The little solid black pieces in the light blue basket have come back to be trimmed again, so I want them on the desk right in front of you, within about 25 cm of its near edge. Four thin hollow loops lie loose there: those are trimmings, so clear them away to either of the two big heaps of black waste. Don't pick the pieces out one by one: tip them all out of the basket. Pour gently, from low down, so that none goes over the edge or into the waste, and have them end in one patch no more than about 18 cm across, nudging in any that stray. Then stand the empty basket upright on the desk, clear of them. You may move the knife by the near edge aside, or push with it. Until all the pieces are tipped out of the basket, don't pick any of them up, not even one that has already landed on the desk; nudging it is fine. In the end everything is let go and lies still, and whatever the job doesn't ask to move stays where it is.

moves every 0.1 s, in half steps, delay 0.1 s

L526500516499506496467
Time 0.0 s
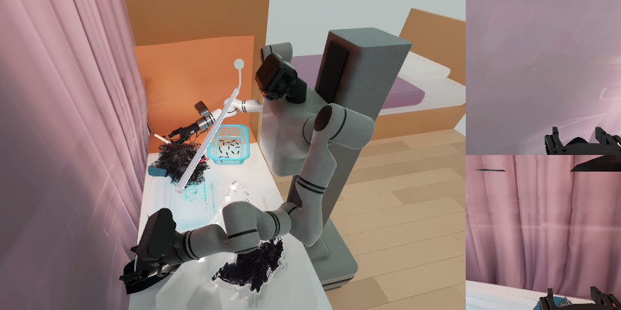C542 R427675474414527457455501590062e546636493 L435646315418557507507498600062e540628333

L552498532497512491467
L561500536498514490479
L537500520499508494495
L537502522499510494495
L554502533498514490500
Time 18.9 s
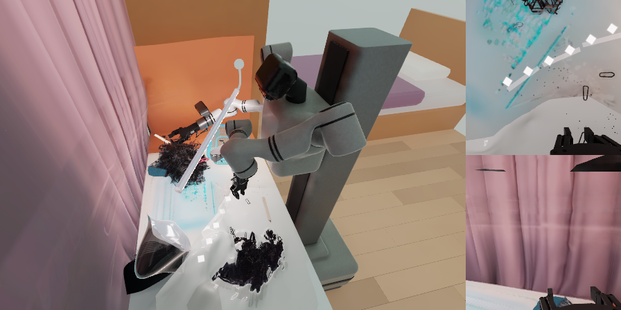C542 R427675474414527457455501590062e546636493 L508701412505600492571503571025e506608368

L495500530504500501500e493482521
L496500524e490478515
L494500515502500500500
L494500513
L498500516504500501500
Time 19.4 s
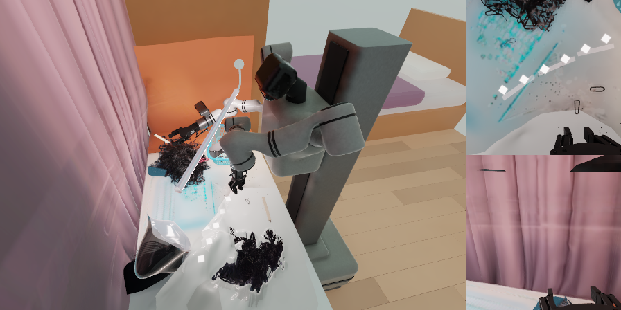C542 R427675474414527457455501590062e546636493 L506701417504600494570502571025e505605372

L497500518e490480511
L498502516e490476513
L493500509
hold
hold
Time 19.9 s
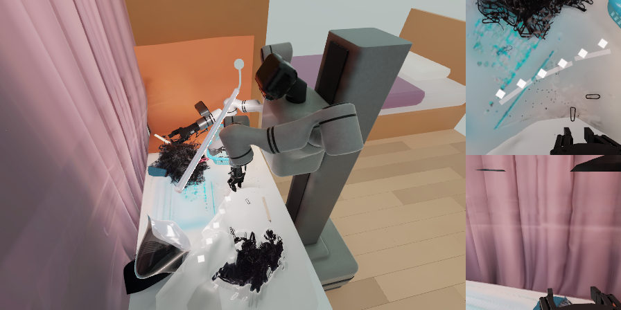C542 R427675474414527457455501590062e546636493 L505701420503600496570501571025e505603374

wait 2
L492512511506500503500
L481526521509500507500
L476530525509500509500
L478530527507500507500e504500513
L490522515504500503492e500494512
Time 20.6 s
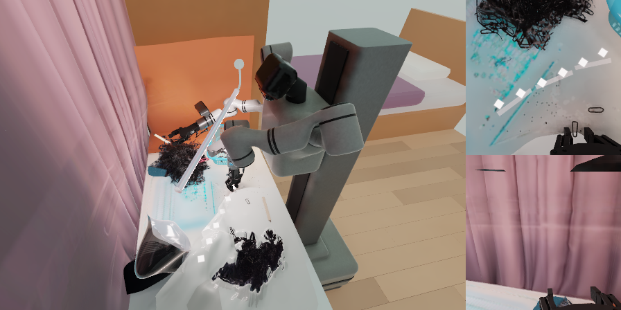C542 R427675474414527457455501590062e546636493 L501706424499600501570500571025e505605374

L497512506502500502492
L502508502502500500488
L500506502500500500492
L500506500500500500495
L502506500
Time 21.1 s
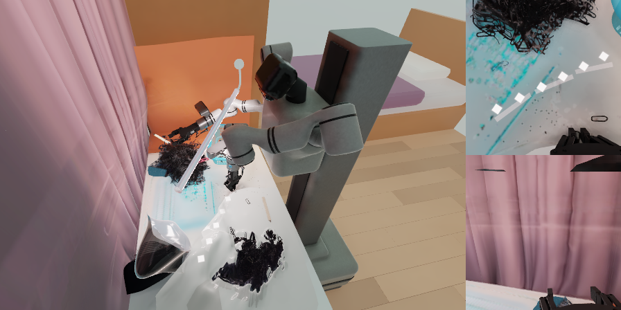C542 R427675474414527457455501590062e546636493 L500709426497600502570500571011e506604376

L502504500500500500490e495488505
L502504500500500500490e495486507
L500496500500500500491
L500488500500500500491
L499468508506500501491
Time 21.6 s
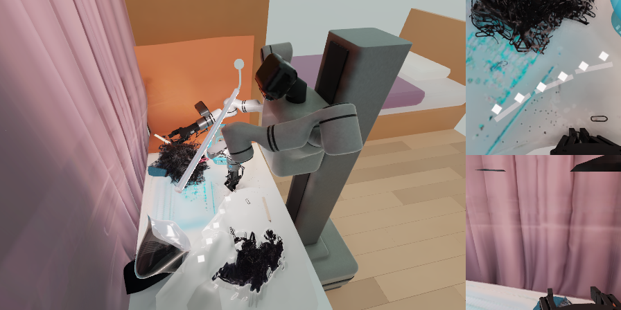C542 R427675474414527457455501590062e546636493 L501708426498600502571500571010e505602376

L494452515510500502491
L489470506506500503491
L492492497
hold
hold
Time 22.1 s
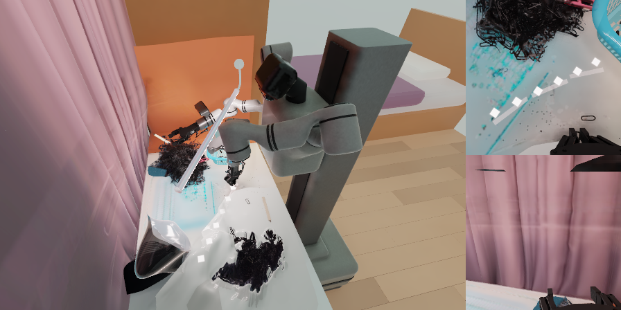C542 R427675474414527457455501590062e546636493 L501702428497600507571497571010e503599373

hold
L512498472496500499491
L527498445490500496491
L530496434488498496491
L516496462494498499491
L514496462494500499491
